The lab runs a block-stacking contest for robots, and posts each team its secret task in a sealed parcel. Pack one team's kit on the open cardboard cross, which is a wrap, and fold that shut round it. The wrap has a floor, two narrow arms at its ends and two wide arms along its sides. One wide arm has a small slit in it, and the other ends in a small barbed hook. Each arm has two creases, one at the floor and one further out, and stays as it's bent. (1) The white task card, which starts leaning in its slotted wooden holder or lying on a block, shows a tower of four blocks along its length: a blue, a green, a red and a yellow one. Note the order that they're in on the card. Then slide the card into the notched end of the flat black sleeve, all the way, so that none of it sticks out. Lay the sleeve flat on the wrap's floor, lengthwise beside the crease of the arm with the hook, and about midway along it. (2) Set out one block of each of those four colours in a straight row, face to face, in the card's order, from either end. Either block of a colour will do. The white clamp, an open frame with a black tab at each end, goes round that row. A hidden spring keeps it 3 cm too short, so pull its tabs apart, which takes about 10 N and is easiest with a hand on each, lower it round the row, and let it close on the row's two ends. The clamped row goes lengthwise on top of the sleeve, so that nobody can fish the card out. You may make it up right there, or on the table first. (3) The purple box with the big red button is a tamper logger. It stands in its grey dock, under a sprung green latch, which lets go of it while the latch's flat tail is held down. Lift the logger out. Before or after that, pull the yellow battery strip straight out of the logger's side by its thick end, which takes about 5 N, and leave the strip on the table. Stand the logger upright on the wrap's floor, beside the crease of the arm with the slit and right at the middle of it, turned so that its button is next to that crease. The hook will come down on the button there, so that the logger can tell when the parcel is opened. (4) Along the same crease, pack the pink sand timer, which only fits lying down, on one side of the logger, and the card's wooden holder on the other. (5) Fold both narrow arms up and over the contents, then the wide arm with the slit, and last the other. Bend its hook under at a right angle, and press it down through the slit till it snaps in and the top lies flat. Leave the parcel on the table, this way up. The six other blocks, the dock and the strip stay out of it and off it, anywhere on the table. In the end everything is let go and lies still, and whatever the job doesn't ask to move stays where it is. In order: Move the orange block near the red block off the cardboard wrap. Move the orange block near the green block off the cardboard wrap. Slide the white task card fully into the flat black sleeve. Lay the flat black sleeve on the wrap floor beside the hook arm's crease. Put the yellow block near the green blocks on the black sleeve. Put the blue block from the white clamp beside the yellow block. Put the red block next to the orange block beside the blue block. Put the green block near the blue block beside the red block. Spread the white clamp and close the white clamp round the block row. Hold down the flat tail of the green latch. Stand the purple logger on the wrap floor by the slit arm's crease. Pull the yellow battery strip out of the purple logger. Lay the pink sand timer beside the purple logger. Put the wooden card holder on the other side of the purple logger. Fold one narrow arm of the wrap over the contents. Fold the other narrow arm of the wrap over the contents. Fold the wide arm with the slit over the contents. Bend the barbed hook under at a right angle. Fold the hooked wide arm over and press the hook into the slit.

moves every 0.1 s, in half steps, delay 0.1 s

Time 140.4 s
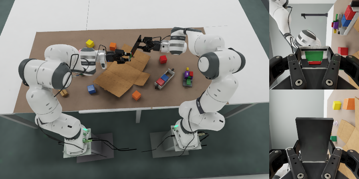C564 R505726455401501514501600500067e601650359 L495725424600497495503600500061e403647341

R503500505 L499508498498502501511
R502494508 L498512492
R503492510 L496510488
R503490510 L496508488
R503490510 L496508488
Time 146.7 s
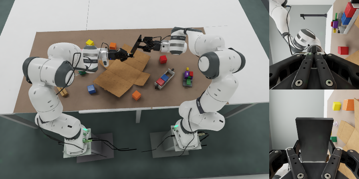C564 R505726456401501515501600500067e602651360 L498726427600498493502600500001e405650345

R498502496
R496502497
R496502496
R496502496
R496502496
R496502496
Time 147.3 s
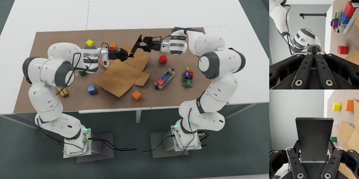C564 R506726457401501515501600500067e602651360 L498726428600499494501600500001e405649344

R496502496
R496502496
R496502496 L487498473
R496502496 L474498444
R487512487496488491490 L458486411
R485522483492480479490 L446472382503500501500
R479536477487468464490 L422476414514500511540
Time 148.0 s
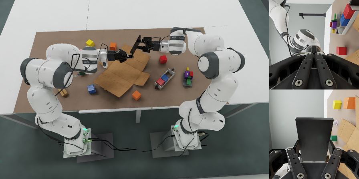C564 R503727454401502512502600499067e601651360 L496726424600500495500600498001e404647341

R475542481485460452490 L398486452524498522540
R468548485488454444490 L377512508536500536540
R464552491491452442490 L364532545542502544540
R462558495496452442490 L364548568544504548540
R463564498498454443490 L368556581545506549538
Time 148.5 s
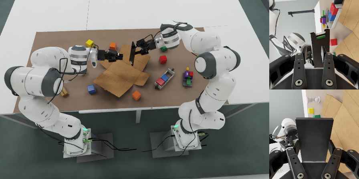C564 R496734443408533480534594497067e597652362 L477725425598518502482598513042e398642328

R465566497503454443490 L376558588543506550526
R468564498506452444490 L380560591541508551514
R468562498510452444490 L380566595539508552500
R467560501513452445490 L379570598540510554500
R467560501517452445490 L378574601538510555500
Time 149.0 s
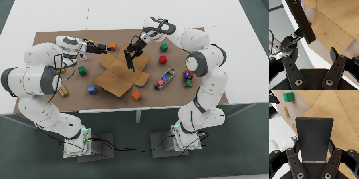C564 R487744435438564455564575518067e587659370 L453732444587546516451580534074e395642329

R468562503522452445490 L376576602537510556500
R467562505527452446490 L376576602535510556500
R465562506530452447490 L376576602534510555500
R465560506536454451490 L375576603532510556500
R465560506539454452490 L375576603531510558500
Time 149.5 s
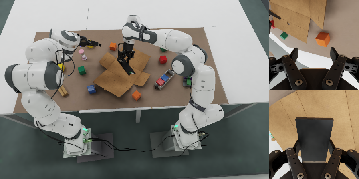C564 R479753427481586452572545552067e571668374 L429740464566567534427549547074e396645336

R465558506543454456490 L374578605529510559500
R467556505546454457490 L376578606529510559500
R472548512543460465490 L391574595524510553500
R478542515539466471490 L407570582519512547500
R493526526527480482490 L442558554510514533500
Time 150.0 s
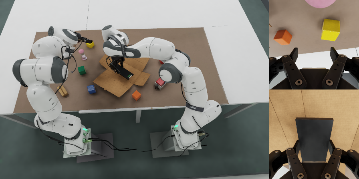C564 R471763420517595475557511581067e554675369 L406748483540576552414511550074e397649346

R504516536517492489490 L470544530504514521500
R511508544511500495490 L488534512497514513500
R514506547508504498490 L495528503496514509500
R512506543508504498490 L496528497495514507500
R511506539506504499490 L496530496495514507500
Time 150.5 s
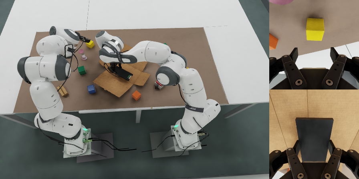C564 R469765420523596483551503586067e550676367 L401751489533577555414501550074e398653351

R507506532 L498528496496512504500
R502506521 L501522497496510502500
R498504510 L502512499497506499500
R496502502 L504502500
R496500497 L504496500
